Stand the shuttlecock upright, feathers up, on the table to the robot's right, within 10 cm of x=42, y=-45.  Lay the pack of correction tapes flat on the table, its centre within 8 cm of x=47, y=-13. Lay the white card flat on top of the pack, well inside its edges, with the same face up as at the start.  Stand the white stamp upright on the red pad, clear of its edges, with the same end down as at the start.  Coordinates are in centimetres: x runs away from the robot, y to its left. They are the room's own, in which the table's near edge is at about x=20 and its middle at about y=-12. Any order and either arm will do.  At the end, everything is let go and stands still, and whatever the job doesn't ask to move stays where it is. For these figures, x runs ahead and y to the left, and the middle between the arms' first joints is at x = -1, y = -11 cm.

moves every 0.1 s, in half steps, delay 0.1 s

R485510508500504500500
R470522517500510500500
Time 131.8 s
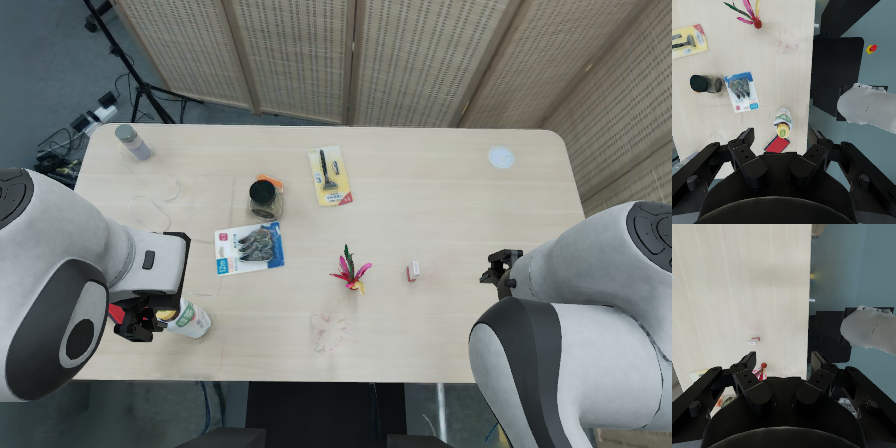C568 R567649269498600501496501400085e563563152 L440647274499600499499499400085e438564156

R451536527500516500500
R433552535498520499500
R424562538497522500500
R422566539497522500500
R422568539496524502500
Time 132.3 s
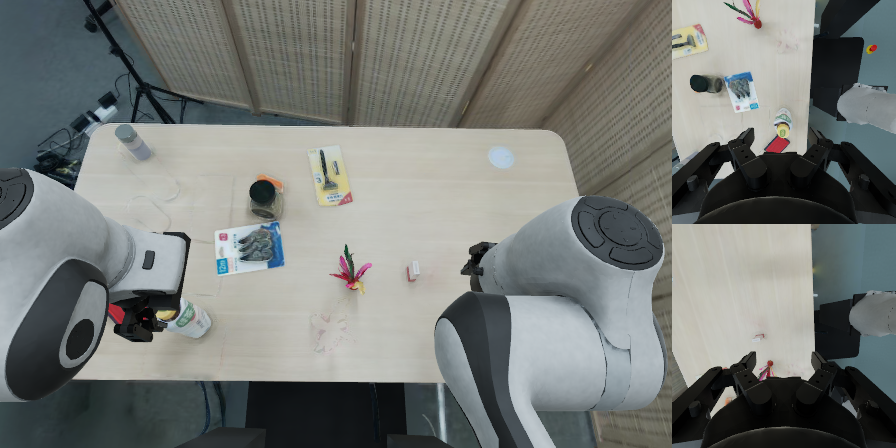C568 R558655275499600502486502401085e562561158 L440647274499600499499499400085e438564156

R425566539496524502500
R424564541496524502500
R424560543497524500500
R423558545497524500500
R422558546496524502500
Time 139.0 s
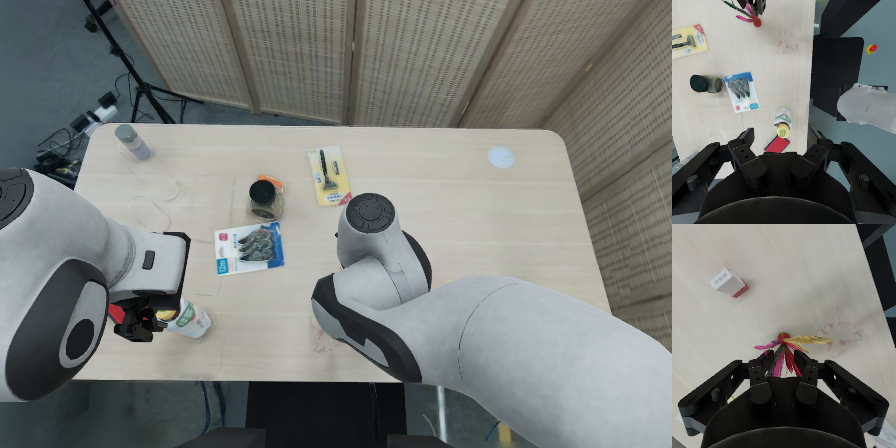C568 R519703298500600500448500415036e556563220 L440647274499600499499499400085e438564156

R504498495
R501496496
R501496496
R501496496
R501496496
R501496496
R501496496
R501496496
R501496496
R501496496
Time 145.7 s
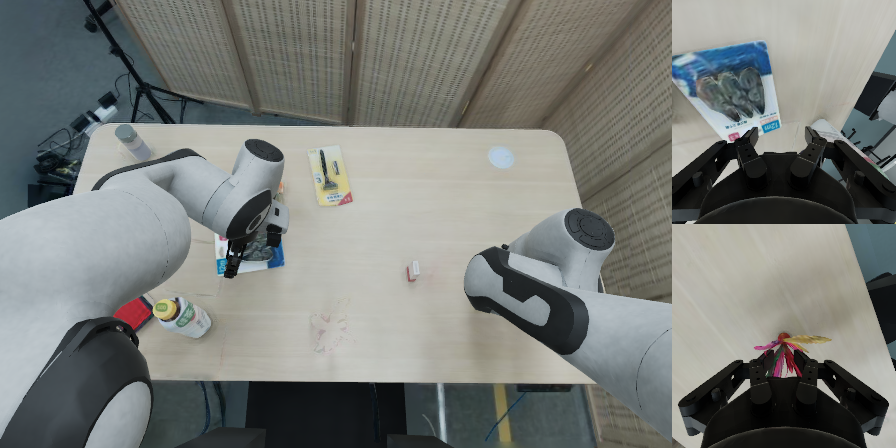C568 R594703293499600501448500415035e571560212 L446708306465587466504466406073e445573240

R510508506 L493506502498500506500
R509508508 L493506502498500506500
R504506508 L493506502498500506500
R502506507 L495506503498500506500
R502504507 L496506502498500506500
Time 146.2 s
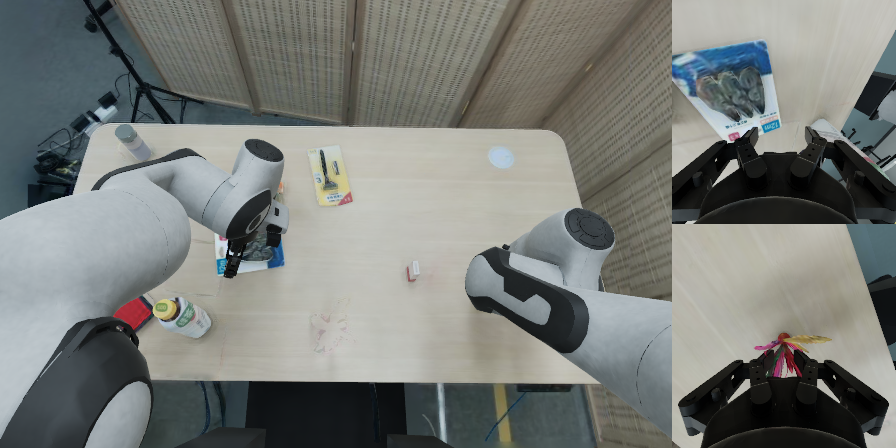C568 R595704293499600501448500414035e571560213 L446708306464587466505466406073e445573241

R502504507 L496504502498500506500
R500504506 L496504502498500506500
R500504506 L496502502498500506500
R500504506 L496502502
R500502506 L496502502
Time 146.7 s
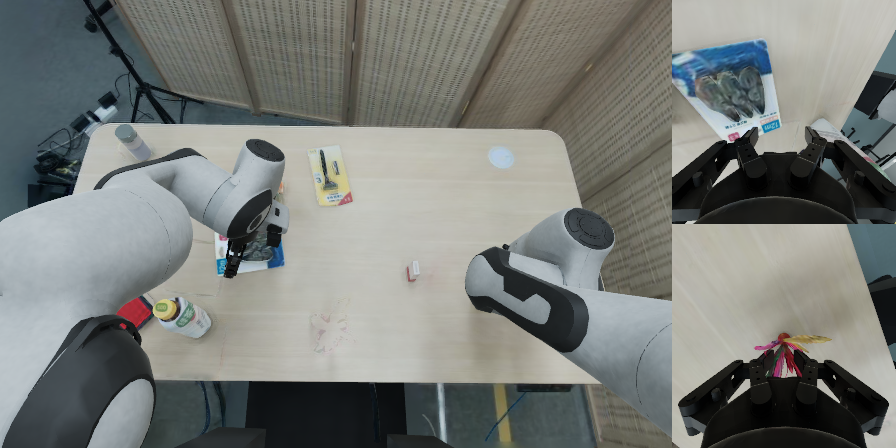C568 R595704293499600501449500414035e571561213 L446708306464587466505465406073e445573241

R500502506 L496504502
R500502506 L496504502
R500502506 L499504502
R500502506
R499502504
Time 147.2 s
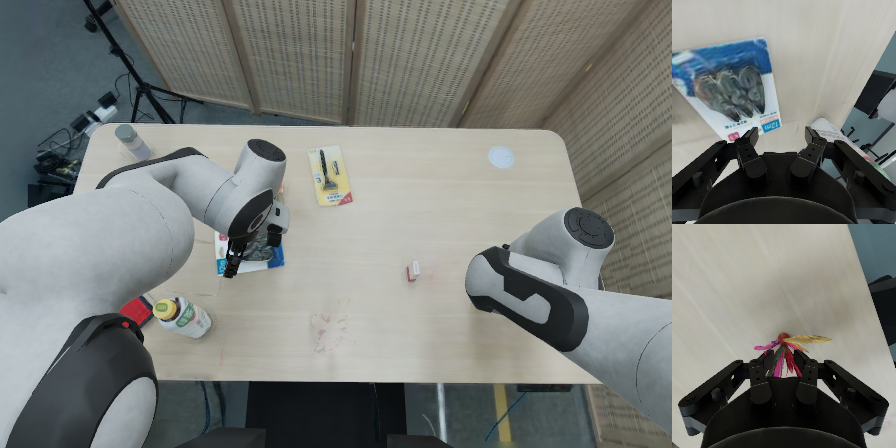C568 R595704293500600501449500414035e572561214 L446709306463586465505465407073e446573241

hold
hold
hold
hold
hold
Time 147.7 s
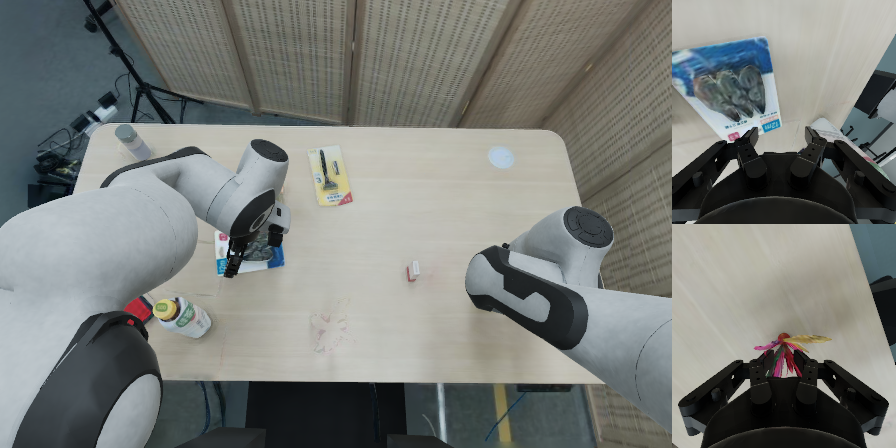C568 R595704294500600501449500414035e572561214 L445709306462586465506464407073e446574242

hold
R498500499500502500540
R498500499500500500540
R498500499500500500540
R500500497500500500540
R500500497500500500531
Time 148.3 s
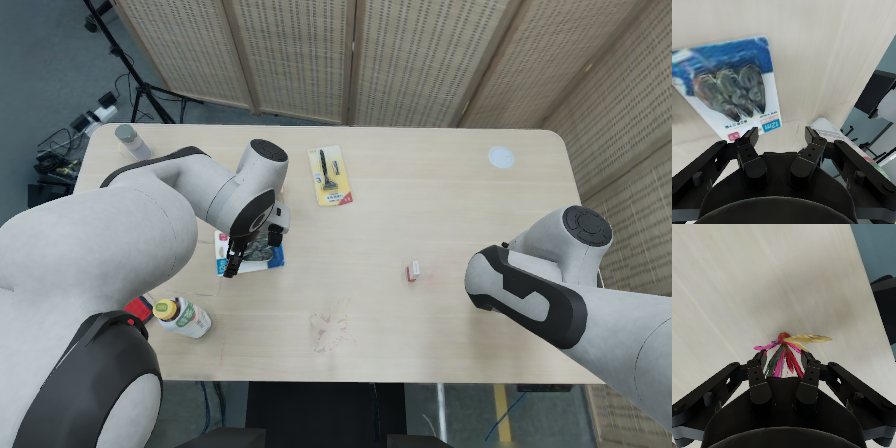C568 R595704294500600501449500414063e572561214 L445709306462586465506464407073e446574242

R500498497500500500522
R500478497500500500512
R500456497
R501416496
R499380492
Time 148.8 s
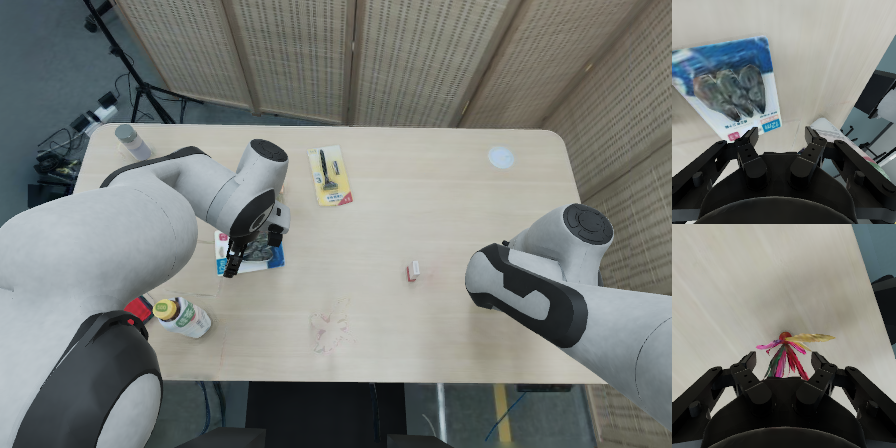C568 R595700295500600501449500414085e571560210 L445709306462586465506464407073e446574242

R504354477
R508340462
R520348433
R529360412
R535374399
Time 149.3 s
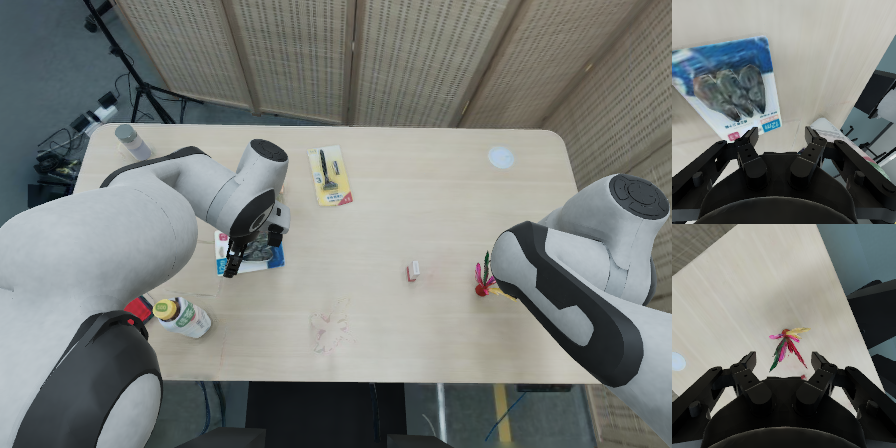C568 R599677293501600500448501415085e567557195 L445709306462586465506464407073e446574242

R536384392
R527406400
R517424412
R500456435502494504500
R490480453502494504500
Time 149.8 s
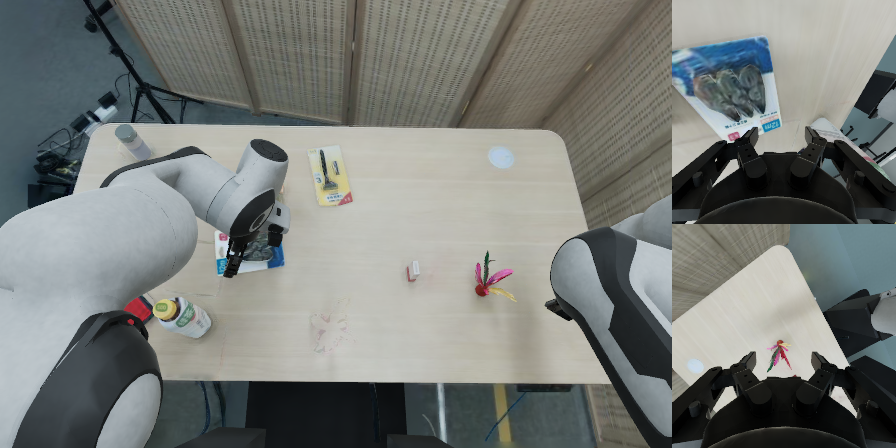C568 R607659280501600501446501416085e563556178 L445709306462586465506464407073e446574242

R484496466499494504500
R485504471499494504500
R487504476499494504500
R488502477499494504500
R488500477499494504500
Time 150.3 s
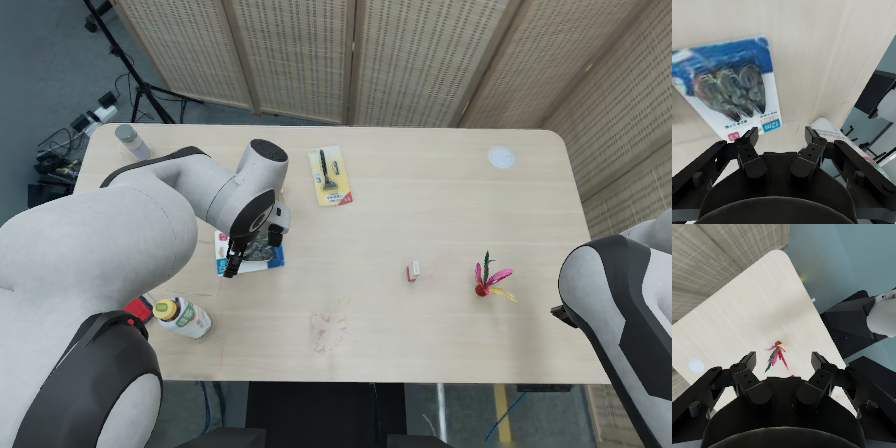C568 R606659279501600501447501415085e561557174 L445709306462586465506464407073e446574242

R487500478499494504500
R487500478499494504500
R487500478499494504500
R487500478499494504500
R487500478499494504500
R488500480
R489498485
R491496492
R493496496
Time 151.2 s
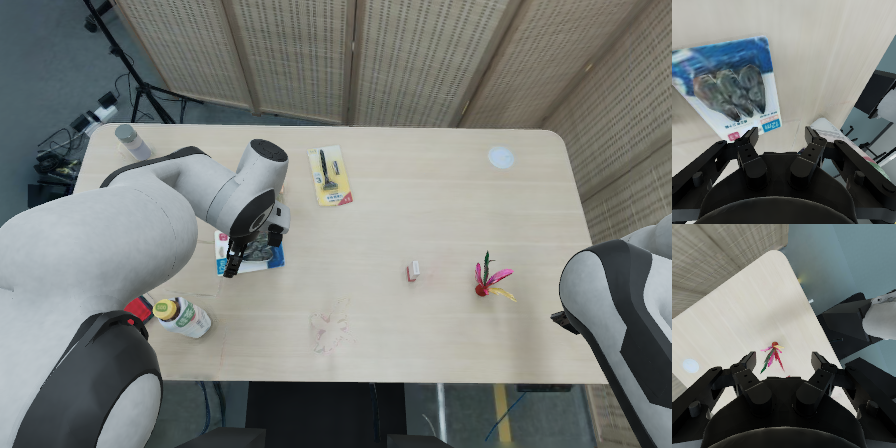C568 R606659276501600500448500414085e561557173 L445709306462586465506464407073e446574242

R493498499
R493498499
R493500499
R493500499
R493500499
R493498499
R494498500
R494498500
R494498500
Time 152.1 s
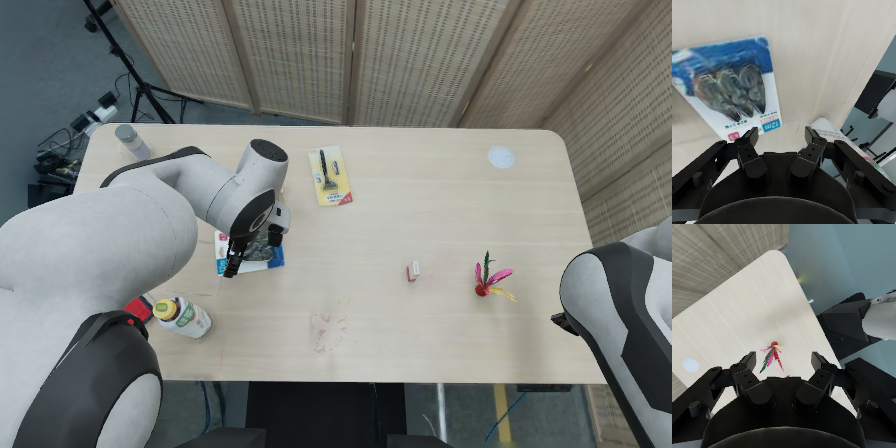C568 R605659276500600500449500414085e561557172 L445709306462586465506464407073e446574242

R494500500
R494500500
R494500500
R494500500
R494498500
R497498500
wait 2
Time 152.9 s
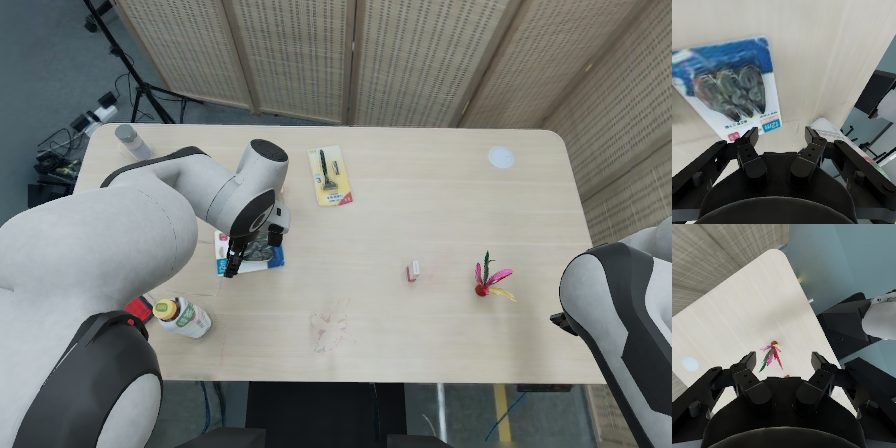C568 R605659276500600500449500414085e561557172 L445709306462586465505464407073e446574242

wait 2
L496514502
L492534501
L492550501
L489566504
L489572507
L489572509
L491568511506496500512
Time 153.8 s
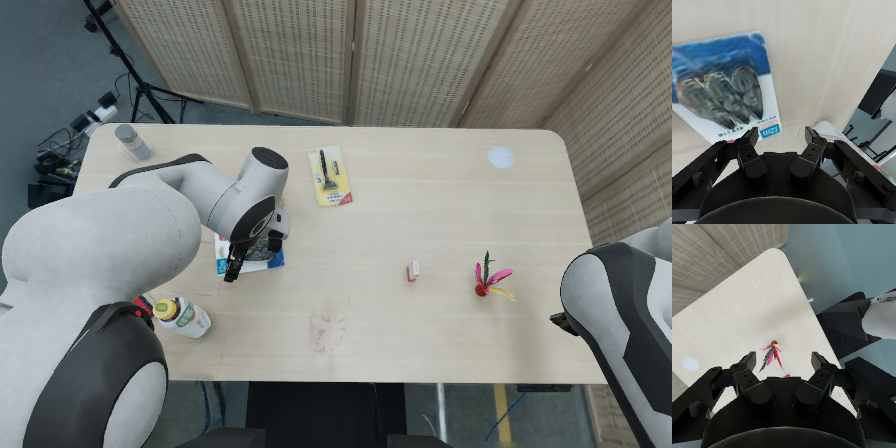C568 R605659276500600500449500414085e561557172 L445715304462585464504463407073e446576244

L493564512506496500512
L493552512506498500509
L494546513
L508538509
L520534504
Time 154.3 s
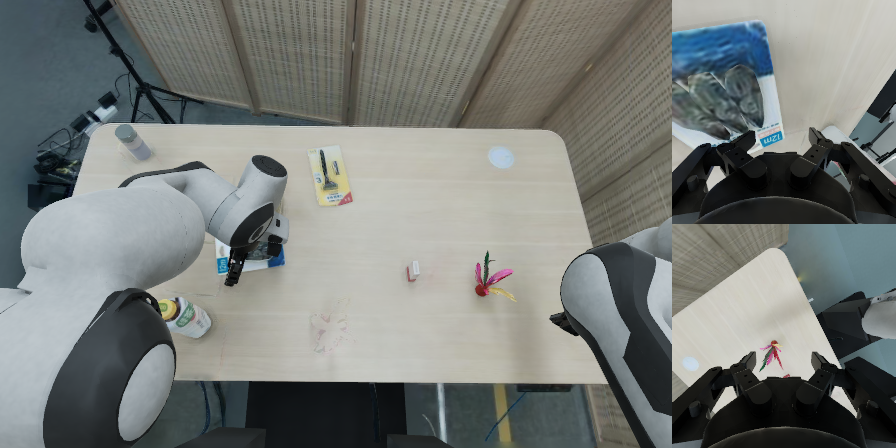C568 R605659276500600500449500414085e561557172 L444719304461585464505463407085e446578247

L540534499
L556536495
L572538490
L580540486
L582540483
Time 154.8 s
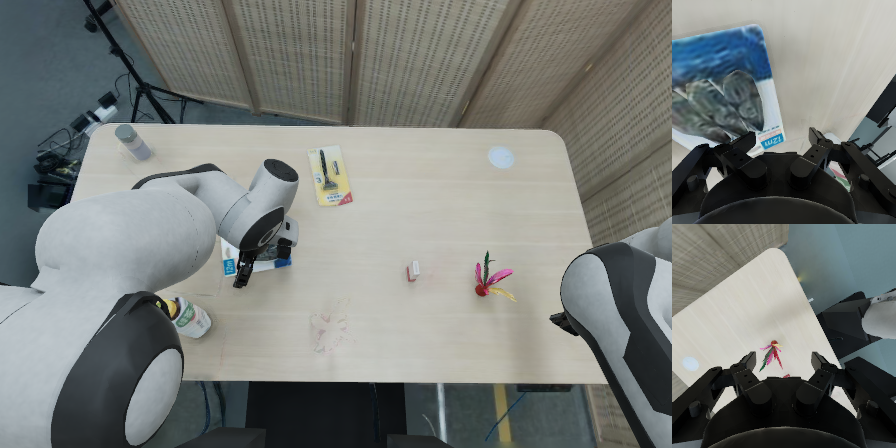C568 R605659276500600500449500414085e561557172 L453721302460585466504465407085e449579247

L581540482
L579540480500494497500
L578538482500494497500
L581534485500492497500
L582536483500492497500
